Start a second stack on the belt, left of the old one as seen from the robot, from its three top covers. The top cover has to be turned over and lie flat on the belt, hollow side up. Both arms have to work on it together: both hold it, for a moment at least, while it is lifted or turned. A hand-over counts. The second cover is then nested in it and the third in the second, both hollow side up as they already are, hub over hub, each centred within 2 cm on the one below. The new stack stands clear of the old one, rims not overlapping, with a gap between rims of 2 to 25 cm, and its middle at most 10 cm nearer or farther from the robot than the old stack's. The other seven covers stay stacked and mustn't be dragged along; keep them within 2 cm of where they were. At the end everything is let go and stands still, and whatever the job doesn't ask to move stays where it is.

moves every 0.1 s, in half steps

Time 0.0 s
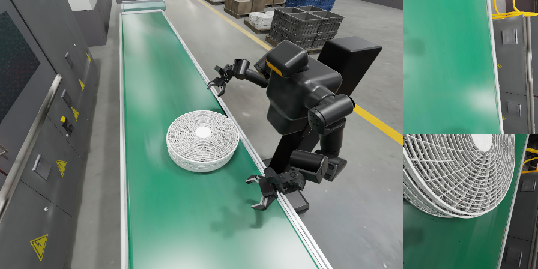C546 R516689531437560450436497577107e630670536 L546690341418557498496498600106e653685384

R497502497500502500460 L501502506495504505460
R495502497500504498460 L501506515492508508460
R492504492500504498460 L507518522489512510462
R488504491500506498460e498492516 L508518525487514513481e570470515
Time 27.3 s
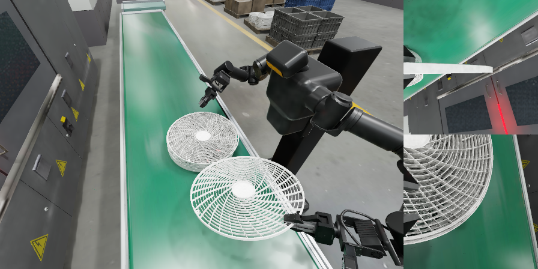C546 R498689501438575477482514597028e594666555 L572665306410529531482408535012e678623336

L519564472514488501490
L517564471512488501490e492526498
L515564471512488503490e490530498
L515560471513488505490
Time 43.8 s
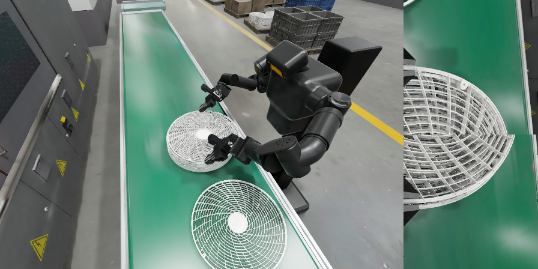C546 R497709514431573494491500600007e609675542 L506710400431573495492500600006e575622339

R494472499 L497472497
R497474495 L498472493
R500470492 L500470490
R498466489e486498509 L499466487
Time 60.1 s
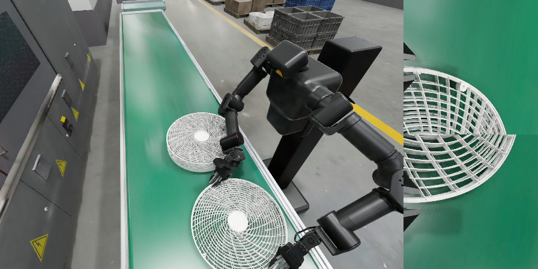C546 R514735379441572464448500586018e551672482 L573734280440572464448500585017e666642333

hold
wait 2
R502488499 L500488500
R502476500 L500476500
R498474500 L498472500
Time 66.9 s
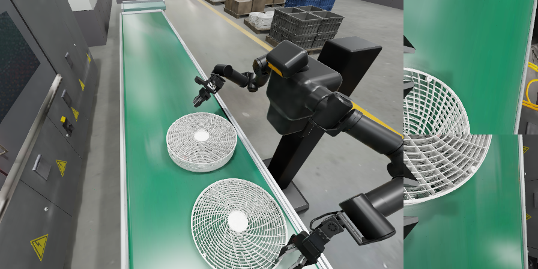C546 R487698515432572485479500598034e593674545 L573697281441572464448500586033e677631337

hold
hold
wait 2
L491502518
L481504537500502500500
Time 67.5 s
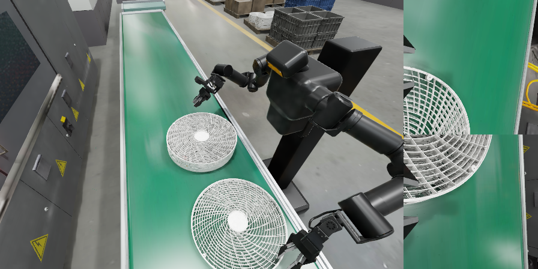C546 R487697515432572485479500598034e593674545 L572697283441572464448500585033e677632337

L472506557502506500500
L468506564500506500500
L466506566500506502500
L463506567501508502500
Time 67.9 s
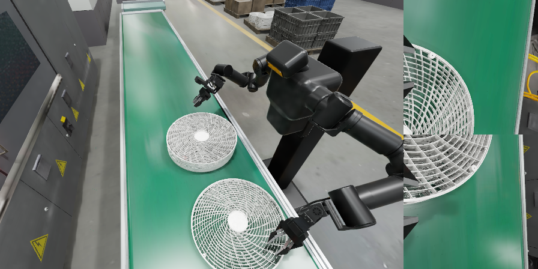C546 R487698515432572485479500598034e593674545 L566698295439572466451500587033e676633336

L463506567502506500500
L463504567500506500500e485518494
L463504567500508500500e485520494
L463504567500506502500
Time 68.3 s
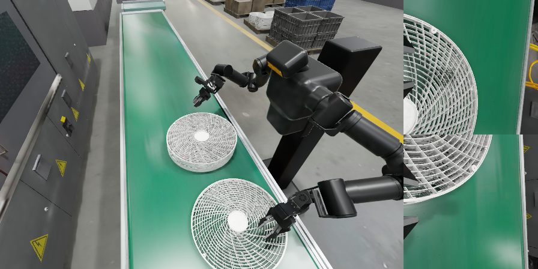C546 R487698515432572485479500598034e593674545 L559699308439572468454501589033e673635335

L463504567500506502500
L465504570502508500500
L463504567502508500500
L464504565500506500500
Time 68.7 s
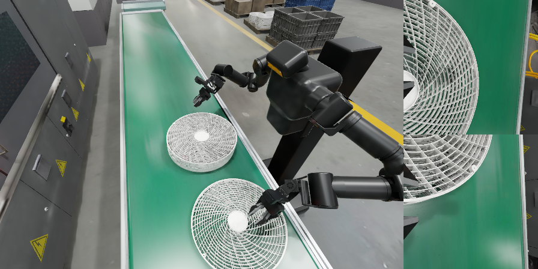C546 R487698515432572485479500598034e593674545 L553700321437572470457500590033e668636331

L465506568500506500500
L463504569502508500500
L465504568502508500500e452502476
L464504565500506502500e446500475
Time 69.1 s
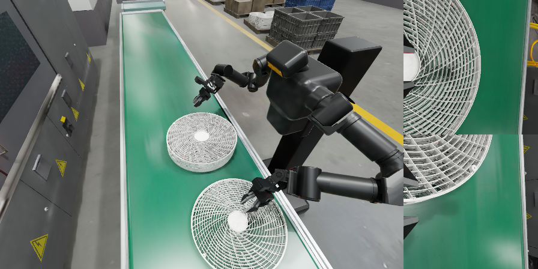C546 R487698515432572485479500598034e593674545 L546702334436572473461500592033e659636327

L461502569500506502500
L463502567500508500500
L460498564500508502500
L456494563499506504500
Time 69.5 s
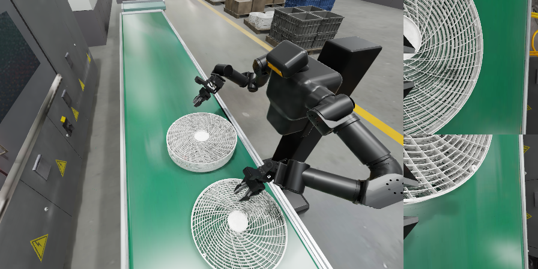C546 R487698515432572485479500598034e593674545 L540704348436573475464501593033e649640324

L455494567501506504500
L455496567501506504500
L457498566501504502500
L459498566503504503500
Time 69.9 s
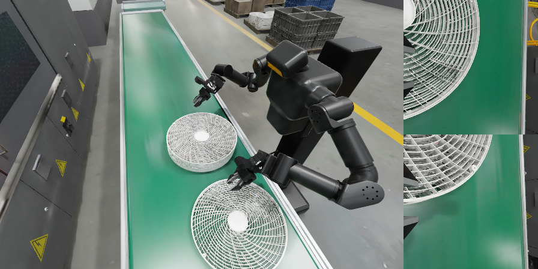C546 R487698515432572485479500598034e593674545 L533704361435572477468501595033e641656331

L459500566503506503500
L461504567501506502500
L461504567e451558548
L463504569502506500500e451554550
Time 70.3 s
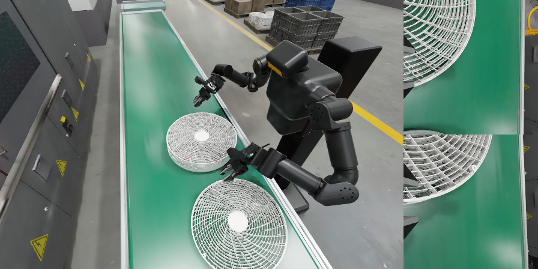C546 R487698515432572485479500598034e593674545 L526705374434572480471501596033e632667339

L463504569502506500500
L462502565500504502500
L463504569502506500500
L465504570502506500500
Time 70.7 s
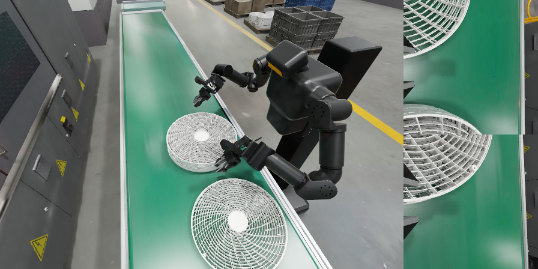C546 R487698515432572485479500598034e593674545 L519706387433572482475500597033e623675348

L467502560500504500500
L478502542
L480502532500504500500e481518535
L482504531e485518536
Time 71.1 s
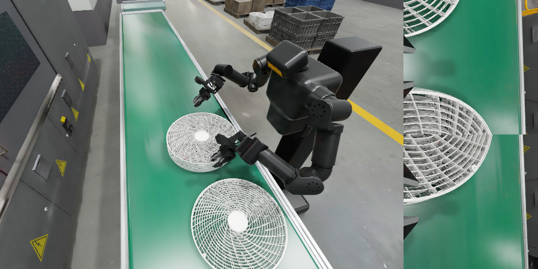C546 R487698515432572485479500598034e593674545 L514706395432572484477501597033e616678355

L484504533
L488504526502502500500
L490502522
L492502517
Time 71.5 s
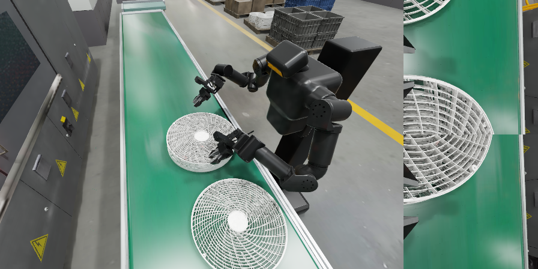C546 R487698515432572485479500598034e593674545 L512707400432572485478500598033e614680359

L492502515
L493502511
L493502511e497508520
L493502511500502500500e499510522
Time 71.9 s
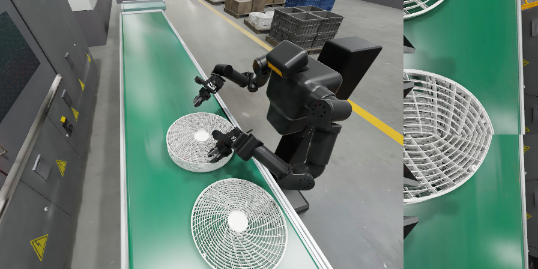C546 R487698515432572485479500598034e593674545 L511707403432572485479500598033e612681362

L495504511
L498504508
L499504504
hold
